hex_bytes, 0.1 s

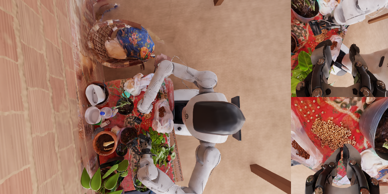R -48 1300 -30, -17 97 -17, -86 -6 50, 4. L -8 984 -178, -7 63 78, 67 -55 50, 34. Camera 1452, 0 100 7, 100 0 0

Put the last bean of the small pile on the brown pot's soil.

8B780F8067D986C7E3FFF800800800800800800B59
